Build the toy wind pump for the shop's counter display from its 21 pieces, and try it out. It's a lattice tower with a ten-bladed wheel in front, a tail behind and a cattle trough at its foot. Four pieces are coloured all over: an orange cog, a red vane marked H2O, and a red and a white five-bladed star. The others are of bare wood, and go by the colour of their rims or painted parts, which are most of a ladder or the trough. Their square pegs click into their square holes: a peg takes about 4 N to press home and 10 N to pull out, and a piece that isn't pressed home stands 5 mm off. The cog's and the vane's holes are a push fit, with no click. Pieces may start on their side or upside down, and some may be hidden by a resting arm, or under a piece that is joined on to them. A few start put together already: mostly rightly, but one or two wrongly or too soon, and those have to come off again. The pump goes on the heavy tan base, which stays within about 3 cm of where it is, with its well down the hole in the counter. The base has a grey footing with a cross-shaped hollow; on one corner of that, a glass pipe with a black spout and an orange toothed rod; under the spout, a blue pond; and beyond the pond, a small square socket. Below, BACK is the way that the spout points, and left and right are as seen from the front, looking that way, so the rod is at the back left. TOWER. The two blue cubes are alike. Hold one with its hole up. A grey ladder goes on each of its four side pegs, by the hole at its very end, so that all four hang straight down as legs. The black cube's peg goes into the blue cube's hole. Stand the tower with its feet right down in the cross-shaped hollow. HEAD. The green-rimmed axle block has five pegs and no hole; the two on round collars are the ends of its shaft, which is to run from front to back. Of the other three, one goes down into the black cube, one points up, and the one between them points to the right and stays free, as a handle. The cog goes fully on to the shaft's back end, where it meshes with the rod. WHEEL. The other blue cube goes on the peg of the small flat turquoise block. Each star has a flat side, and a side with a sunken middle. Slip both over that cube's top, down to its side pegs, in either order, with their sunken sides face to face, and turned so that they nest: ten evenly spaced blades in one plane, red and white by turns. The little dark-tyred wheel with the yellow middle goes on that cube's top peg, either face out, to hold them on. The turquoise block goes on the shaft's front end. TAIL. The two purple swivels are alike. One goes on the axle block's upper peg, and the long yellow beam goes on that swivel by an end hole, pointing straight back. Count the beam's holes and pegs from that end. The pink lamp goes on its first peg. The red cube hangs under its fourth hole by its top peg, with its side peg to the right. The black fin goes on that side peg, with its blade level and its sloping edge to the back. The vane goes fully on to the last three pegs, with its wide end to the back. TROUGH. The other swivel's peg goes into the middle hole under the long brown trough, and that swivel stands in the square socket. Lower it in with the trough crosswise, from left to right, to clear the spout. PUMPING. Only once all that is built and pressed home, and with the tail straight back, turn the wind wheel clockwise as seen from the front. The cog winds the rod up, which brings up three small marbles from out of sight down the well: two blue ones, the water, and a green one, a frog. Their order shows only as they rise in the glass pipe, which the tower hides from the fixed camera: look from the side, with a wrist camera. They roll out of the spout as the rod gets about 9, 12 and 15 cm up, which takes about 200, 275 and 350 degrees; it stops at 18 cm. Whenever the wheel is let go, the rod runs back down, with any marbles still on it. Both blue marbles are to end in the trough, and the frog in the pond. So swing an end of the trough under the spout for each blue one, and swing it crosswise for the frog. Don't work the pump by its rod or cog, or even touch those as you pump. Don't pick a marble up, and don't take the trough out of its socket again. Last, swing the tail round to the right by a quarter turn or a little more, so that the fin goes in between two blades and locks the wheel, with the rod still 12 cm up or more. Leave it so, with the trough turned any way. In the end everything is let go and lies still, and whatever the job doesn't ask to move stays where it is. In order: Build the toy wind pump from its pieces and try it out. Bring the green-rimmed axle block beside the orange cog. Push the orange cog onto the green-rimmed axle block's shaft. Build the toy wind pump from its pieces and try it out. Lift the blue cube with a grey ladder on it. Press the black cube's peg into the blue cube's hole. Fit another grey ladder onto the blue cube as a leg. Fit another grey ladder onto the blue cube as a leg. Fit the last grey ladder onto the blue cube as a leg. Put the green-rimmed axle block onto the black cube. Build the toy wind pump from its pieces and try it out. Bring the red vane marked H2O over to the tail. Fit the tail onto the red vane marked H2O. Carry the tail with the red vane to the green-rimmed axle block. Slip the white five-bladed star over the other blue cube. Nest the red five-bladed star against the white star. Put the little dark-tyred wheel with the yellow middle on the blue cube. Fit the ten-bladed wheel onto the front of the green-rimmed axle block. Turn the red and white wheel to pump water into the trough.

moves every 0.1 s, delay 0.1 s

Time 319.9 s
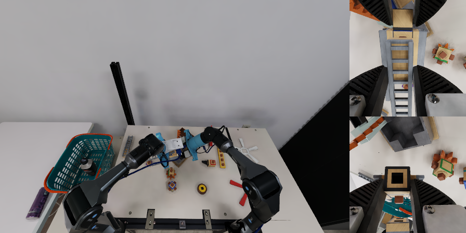C546 R512679356442579519525539412031 L497667346522590539533530411031

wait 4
L501503503
L503506505500501500490
L504508506
L504508506
L504511507
L504513507499501501490
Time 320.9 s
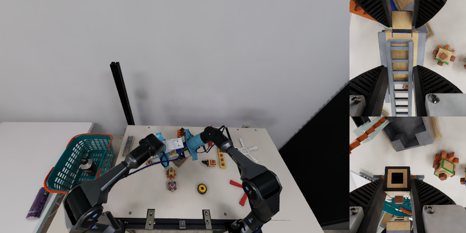C546 R512679356442579520525540412031 L497668347522589539533531411031

L504515507
L503514506
L502511505
L501510503
L500510503
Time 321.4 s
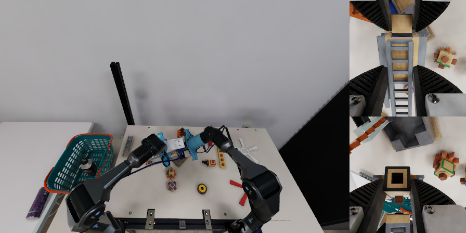C546 R512679356442579520525540412031 L498669348522589539533531411031

L500510503
L500510503
L500510502
L500510502
L500509502
L500507502
L500506501
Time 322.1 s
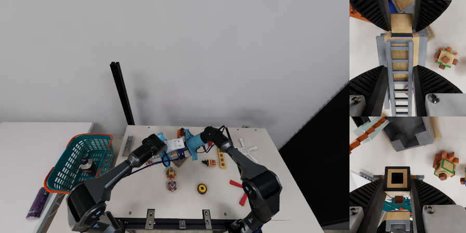C546 R512679356442579520525540412031 L498670349522589539532531411031

L500506501
L500506501
L500506501
L500506501
L500505501
L500503500
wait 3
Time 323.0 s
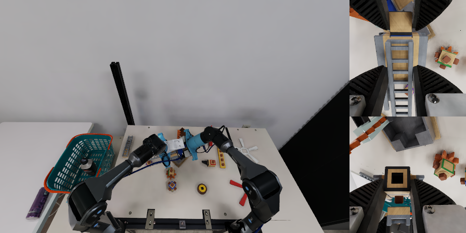C546 R512679356442579520525540412031 L498671349522590538532531410031

L500501501
L499502502
L500502502
L500503501
L501503501
L501503501
L501503501
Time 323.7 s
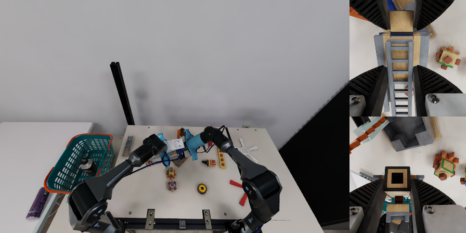C546 R512679356442579520525540412031 L498672350522590538532531410031

L501503500
L501504501
L501504501
L501504501
L501503500
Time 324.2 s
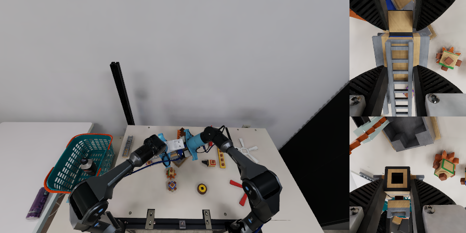C546 R512679356442579520525540412031 L498674350522590538532531410031

L501503500
L502504500
L501503500
L501503500
L501503500
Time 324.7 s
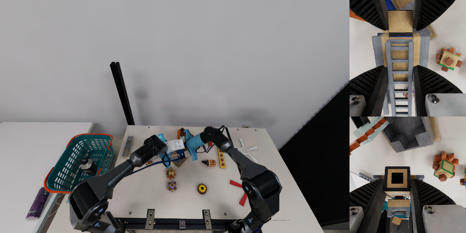C546 R513679357443579520525540412031 L499674350522590539532531410031

L501503500
L501503500
L501503500
L501502500
L500502500
L500502500
L500502501
L500502501
L500502500
L500502500
hold
L500502500
hold
L501502500
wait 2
R501500500 L499502500499500501490
R502500502501500500490 L497504500
R500497501 L497506500499500502490
R498494500501500501490 L497508499498500503490
R496491499501500502490 L497511499497500503490
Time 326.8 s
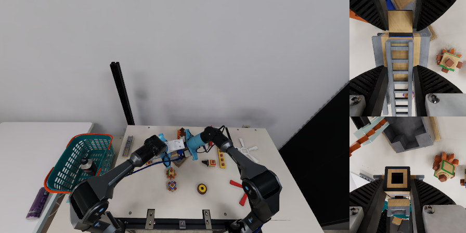C546 R513679357443579520525540412031 L499675350522590539532531410031

R494489498501500503490 L496513498497500503490
R493486497501500504490 L496514498496500504490
R491484496501499505490 L495515497496500504490
R490481496501499505490 L494516496496500504490
R489479495501499506490 L494518496495499505490
R488479495501499506490 L494518496495499505490
R489479495501499506490 L494518496495499505490
R489479495502499506490 L494517496495500505490
R489479495502499506490 L494517496495500504490
R493486497501500504490 L495512497497500503490
R496491499501500502490 L496508497498500503490
R497492499 L496507498498500502490
R499496500501500501490 L497505498
R501499501501500500490 L498502498499500501490
R502501501501500499490 L498501499
R503503502 L498499499500500501490
R504505503501500498490 L499497499
R506507503500500497490 L499496499501500500490
R507509504500500496490 L499494499
R507509504500500497490 L499494500
R507508503500500497490 L499494500
R506508503500500497490 L499495500
R506508502500500497490 L499494500
R506508502500500497490 L499494500
R506508502500500497490 L499494500
R506508502500500497490 L499494500
R506508502500500497490 L499495500
R506508502500500497490 L499495500
R505507502 L499495499
R504507502 L499495500
